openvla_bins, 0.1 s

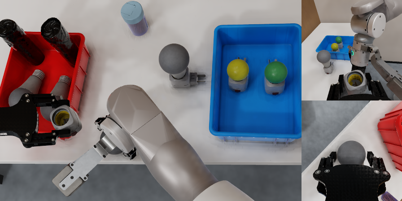R -75 81 896, -18 19 96, -70 -71 1, 68. L -149 31 734, 99 -5 14, 10 92 -37, 46. Camera 870, -21 -35 -91

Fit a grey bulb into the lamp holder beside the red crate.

128 128 130 128 128 128 227 128 128 128 128 128 128 0
